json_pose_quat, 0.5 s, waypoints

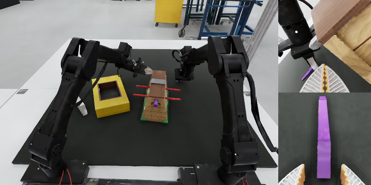R 558 -234 16, 47 0 -88, -1 -100 0, 33. L 471 -45 127, -12 -96 -25, -68 27 -69, 0. Camera -208 -4 563, 76 3 -65, 4 -100 0
{"right": {"position": [0.558, -0.234, 0.016], "rotation": [0.001, -0.970, 0.005, -0.243], "gripper": 0.033}, "left": {"position": [0.471, -0.045, 0.127], "rotation": [0.267, 0.255, -0.749, 0.550], "gripper": 0.000}}

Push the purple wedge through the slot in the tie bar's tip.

{"right": {"position": [0.564, -0.236, 0.016], "rotation": [-0.003, -0.967, 0.004, -0.256], "gripper": 0.034}}
